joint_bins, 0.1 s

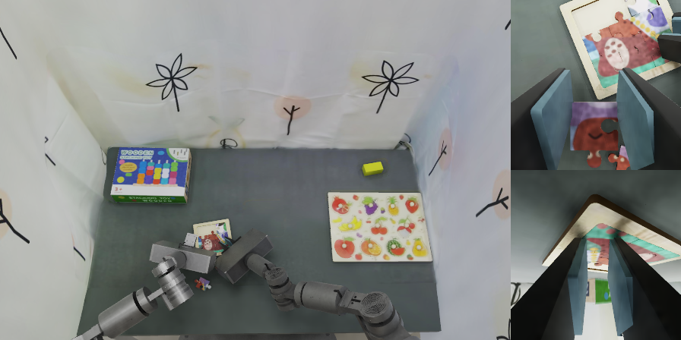R joints 136 -110 -27 32 10 -20 80, 449 85 24, 53 49 -70, -67 74 1, 13. L joints -98 -94 149 -95 14 85 -46, 418 173 61, 42 -9 -90, -23 -97 -1, 28. Camera 19 -17 1295, 47 1 -88, -1 -100 -2

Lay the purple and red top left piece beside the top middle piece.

128 128 128 128 128 128 128 43 131 129 129 124 128 128 131 79
